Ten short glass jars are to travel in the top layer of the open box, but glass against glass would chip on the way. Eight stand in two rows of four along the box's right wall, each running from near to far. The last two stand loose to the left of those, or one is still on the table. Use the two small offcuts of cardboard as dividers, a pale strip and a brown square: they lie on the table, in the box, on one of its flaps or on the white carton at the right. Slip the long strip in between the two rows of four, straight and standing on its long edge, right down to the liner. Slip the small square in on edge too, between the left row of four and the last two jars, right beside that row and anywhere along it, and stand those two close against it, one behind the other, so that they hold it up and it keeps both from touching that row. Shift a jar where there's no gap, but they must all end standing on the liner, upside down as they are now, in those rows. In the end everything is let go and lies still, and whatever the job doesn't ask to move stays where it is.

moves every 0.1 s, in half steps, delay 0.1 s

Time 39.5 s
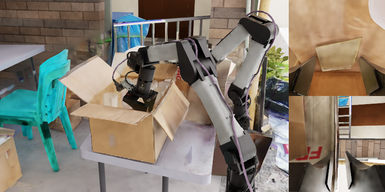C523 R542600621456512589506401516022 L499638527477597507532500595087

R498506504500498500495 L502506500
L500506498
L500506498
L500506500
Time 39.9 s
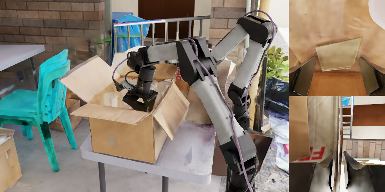C523 R542602622456513589505402517016 L499638527477597507532500595087

L500506500
L500506498
L500506498
L502506498
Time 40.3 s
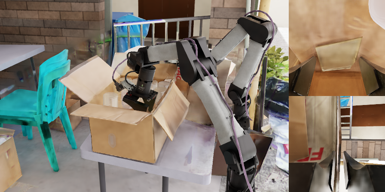C523 R542601622455512589505401516016 L499638527477597507532500595087

L502506500
L500506500
L500506498
R502504500498500498484 L500506498
R502504500498500498484 L502506498502500498500
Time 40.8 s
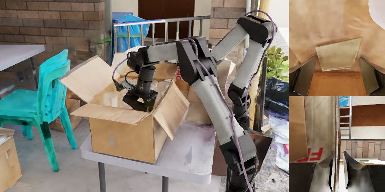C523 R542601622455512589506401516006 L499638527477597507532500595087

R502504500498500498494 L502506498
R502504500 L502506500
R502504500 L500506500
R502504500 L502506498
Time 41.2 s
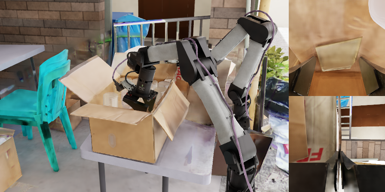C523 R542601622455512589506401516004 L499638527477597508532500595087

R502504500 L500506498
L502506500
L502506498
L502506500
L502506500
L500506498
L500506500504500498500
L502506500506500497500
L502506500506500497500
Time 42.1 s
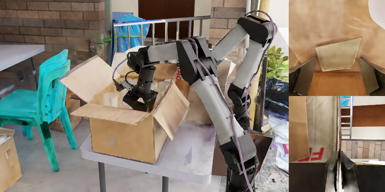C523 R542602622455513588505402517004 L499638527477597508532500595087

L502506500504500496500
L502506500
L500506498
L500506500
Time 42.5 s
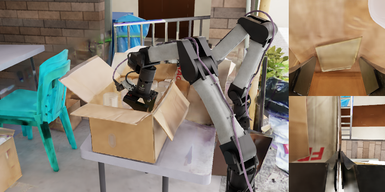C523 R542602622455513588505402517004 L499638527476597509532499595087

L502506500
L502506500
L500506500
L502506500504500496491
L502506500504500496491
L500506496502500496494
L499504492
L499504492
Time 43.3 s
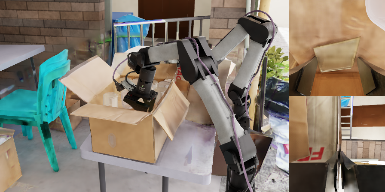C523 R542602622455513588505402517004 L499638528477597510532497595080

L499504492
L499504492500500496489
L499504492500500496489
L501506494500500496492
L502506496500500496494
L502506496500500496494
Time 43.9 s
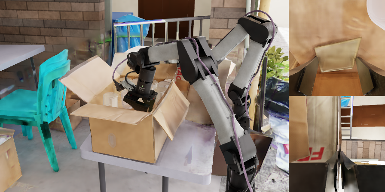C523 R542602622455513588504402517004 L499638527477597510532498595076

L501506494500500496494
L502504496500500496504
L502506496
L502506496
L502506496
L502506496
L502506496
L502504496
L502506496
R502490498502500504497 L502494496
R504478496505500506497 L500482498
R507456493511500511497 L500454498
R511434489516500517497 L496424500
R509436489510498517497 L498398498509494493500
R505446489502496516497 L505388487515490487500
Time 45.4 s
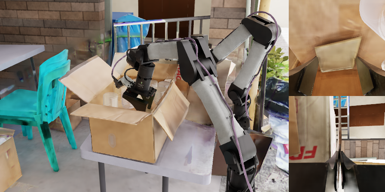C523 R543595621455507589510401512004 L497631530475596513531496595076

R499458492493492513497 L514392477518486478500
R495476494491492511497 L516408476516488478500
R491484493487490509497 L514398475520484480500
R485490489483488510497 L520386474526484477500
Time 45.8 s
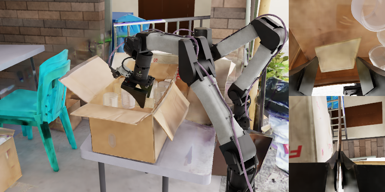C523 R544589620453505588515402514004 L497623529479597516526490596076

R485484487479486510497 L522370474530482477500
R480476482477486514497 L523356470536480476500
R475476474473484515497 L527346463540478476500
R475486474473486513497 L533356463538480478500
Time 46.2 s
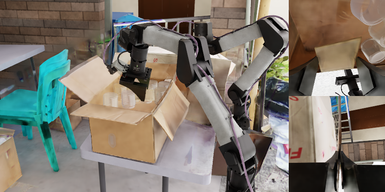C523 R542584619448511585519405524004 L497612527487596524513477597076

R464492463465484513497 L536356458542480476500
R455494452459482514497 L538358456546478473500
R457498454465484511497 L538382460538484476500
R452500444463484514497 L540392456538482474500
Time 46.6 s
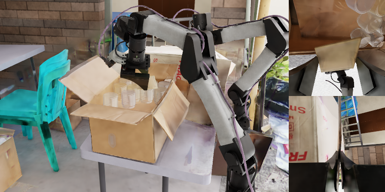C523 R538580615443519580523410537004 L498599522491593536501464593076

R447508435457486512497 L544398454541482470500
R457506446465488509497 L541416462536486474500
R453508446463490510497 L531410463540484476500
R448522443456492506497 L531410467544484478500
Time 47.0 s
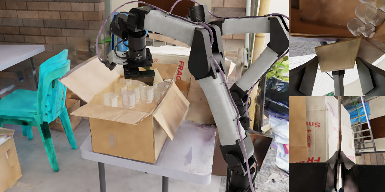C523 R531576606436527572526420553004 L502592514500589546484455588076

R451528449460492504497 L530420475540488480500
R448526443460494506497 L530424459538486480500
R448528439456496506497 L535430448536488480500
R448524443462496504497 L537438448532490481500
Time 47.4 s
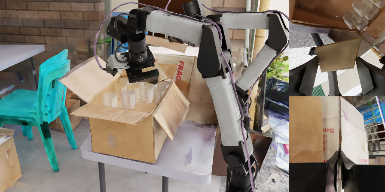C523 R524578599432537564525430567004 L505589508506585553471451582076

R451524447462498504497 L532462455525494484500
R457530448464502503497 L533492465516500482500
R452532444462500502497 L535520464510502477500
R464526459470500501497 L524502476511504487500
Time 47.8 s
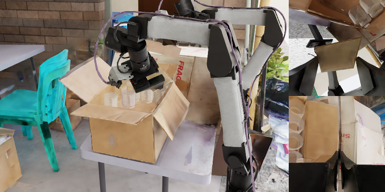C523 R516580589429546554524445580004 L509594500515582555457456579076

R462530456466502501497 L515476487516506498500
R452534444460502502497 L510458499518506504500
R453532446464500501497 L512456499518506504500
R452542444458500498497 L510456499518504504500
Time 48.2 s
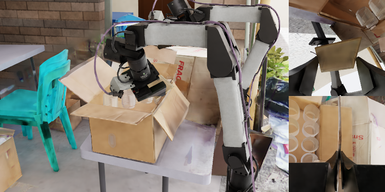C523 R511582584430552548526456586004 L509596498518582554456458579076

R457548446456502498497 L510458499518504504500
R461540452462502498497 L510460499517504504500
R465546453462502498497 L510466501513504505500
R472546459463502496497 L508476501508502503500
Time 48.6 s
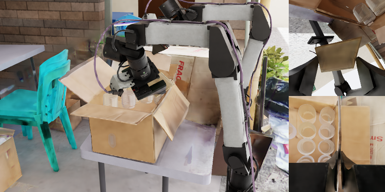C523 R506586579431560539527472592004 L510593498517580558458453577076

R472544461465502495497 L502488502
R477538466472502497497 L500496500
R481536472474502497497
R484532475476500496497
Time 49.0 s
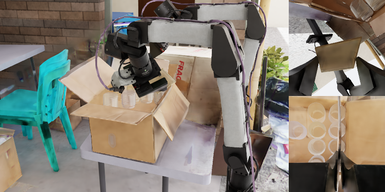C523 R503591575433567531530486594004 L511591498517578560459450576076

R484532479478500496497
R484532481479500494497
R486532483479502494497
R489532487479502494497
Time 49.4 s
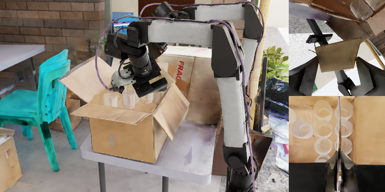C523 R501594572433570526530493595004 L511591498517578561459450576076

R491530489482502496497
R493526493487502495497
R493520493492500497497
R493518495494500497497
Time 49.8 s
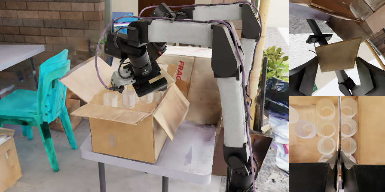C523 R501596572434572523531498595004 L511591498517578561459450576076

R493518495494500497497
R493518495494500497497
R493518495494500497497
R496516496
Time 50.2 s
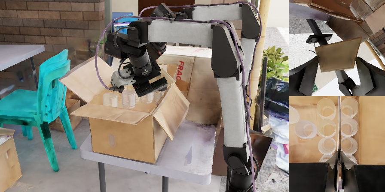C523 R501597571435572522531499595004 L511591498517578561459450576076

R496510498
R498504498
hold
hold
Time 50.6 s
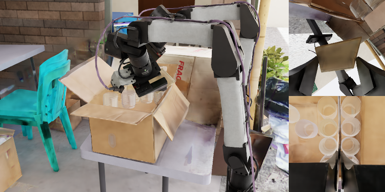C523 R500598571435573521531500595004 L511591498517578561459450576076

hold
R500506504502496500497
R501510506502494500497
R499516508502492500497
R499522508502492500497
R497522506502492500497
R496528504504494500497
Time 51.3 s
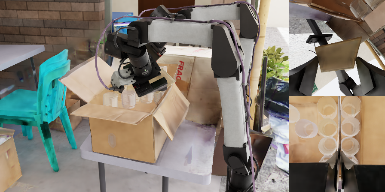C523 R501599572435574519530502595004 L510591498517578561459450576076

R492528503504494500497
R492526503504494502497
R492526505506494501497
R492526505506496503497
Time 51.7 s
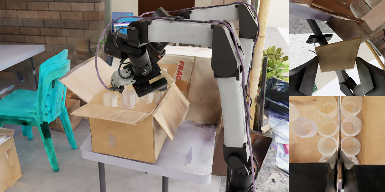C523 R501601572436574518529502596004 L511591498517578560459450576076

R492524505506496503497
R492524505507496505497
R492522505507496505497
R492520505507496505497
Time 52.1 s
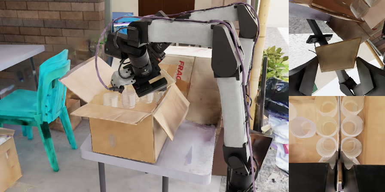C523 R500605572436574518529502596004 L511591498517578560459450576076

R492516505507496507497
R492516505507496509497
R494516503507496509497
R494514503509496511497
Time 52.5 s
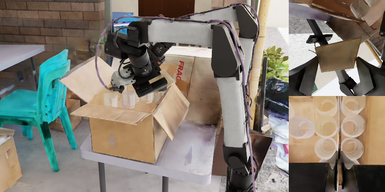C523 R500609572435574518529502596004 L511591498517578560459450576076

R492508503509496513497
R492502503509496513497
R492498503509496513497
R492496503509496513497
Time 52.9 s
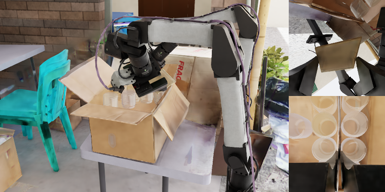C523 R500613572434573518529502596004 L511591498517578560459450576076

R494496503509496513497
R496498500509496509497
R496498500507496507497
R496496500507496507497
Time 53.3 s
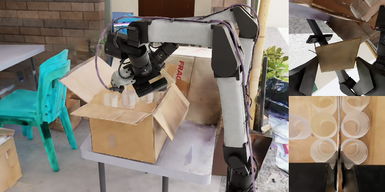C523 R500615572434573519529502596004 L511591498517578560459450576076

R498504500507496505497
R500510500506496501497
R502510498504496502497
R500512498504496500497
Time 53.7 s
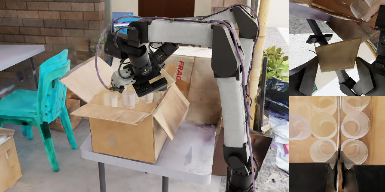C523 R500615572434572519529502596004 L511591498517578560459450576076

R500518498
R500522498504496498497
R500526498504496496497
R500528498504496496497
R502528498504496496497
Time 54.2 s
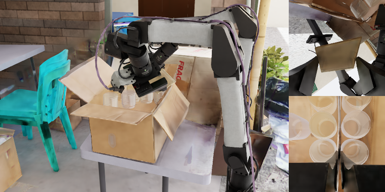C523 R500617572434573518529502596004 L511591498517578560459450576076

R502524498504496498497
R504522498504496498497
R504522498504496496497
R504522498504496496497
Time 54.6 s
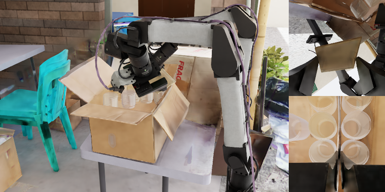C523 R499617572434573518529502596004 L511591498517578560459450576076

R504522498504496496497
R504520498504496496497
R506518497
R506518499
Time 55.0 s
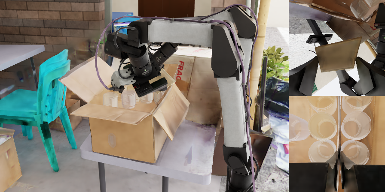C523 R499617572434573519529502596004 L511591498517578560459450576076

R508518499
R508518499
R510518499
R508514499502498496514
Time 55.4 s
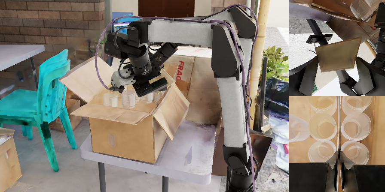C523 R499617572433572519529501596004 L511591498517578560459450576076

R506510499500500496500
R506506497500500498505
R504498500500502500495
R504484500500502502500
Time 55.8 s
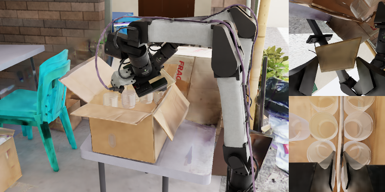C523 R499618572434573518527502596013 L511591498517578560459450576076

R502468502503502508500
R502446500505502514500
R504424500506502520500
R482422480504502516516
R460430460499502510516
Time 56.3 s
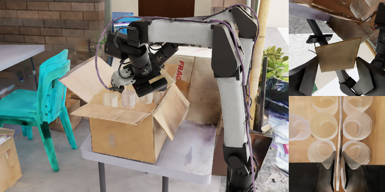C523 R499616571432571518527502596014 L511591498517578560459450576076

R454446458498502504511
R446466457496504496523
R450490461495508488523
R443496455492510485514
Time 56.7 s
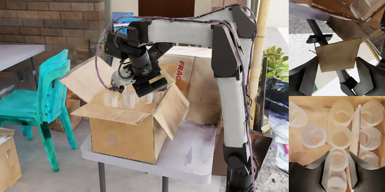C523 R491610564429569514523503597042 L511591498517578560459450576076

R465492467495510488500
R465488469495510488522
R462488465497512486522
R443488455497510486514
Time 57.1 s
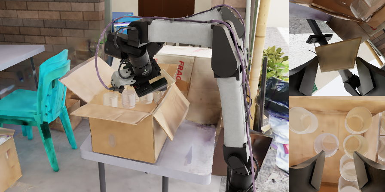C523 R482612557434575511522505597064 L511591498517578560459450576076

R464492463499508488500
R470496465499510486507
R471494469500512484507
R457490466501510486505
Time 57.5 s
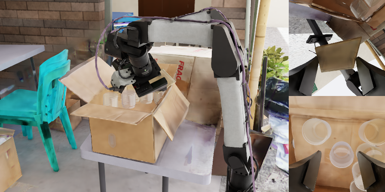C523 R472613549439579509522506597077 L511591498517578560459450576076

R466496465501508486500
R483500471501508486500
R492498483503510486500
R493494487503510488500
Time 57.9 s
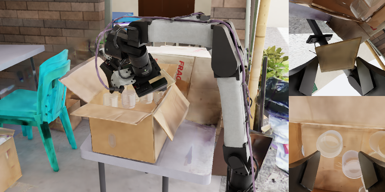C523 R464614542443581508522506597077 L511591498517578560459450576076

R495492488503510490500
R499494490503510490500
R501494492503508492500
R501494494503508492500
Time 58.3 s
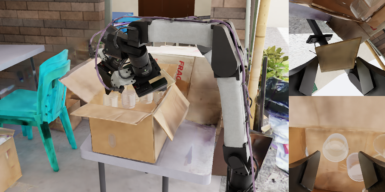C523 R461614540445583508523505597077 L511591498517578560459450576076

R499494494503508492500
R497494494503508494500
R504494496503508494500
R512494499503508494500
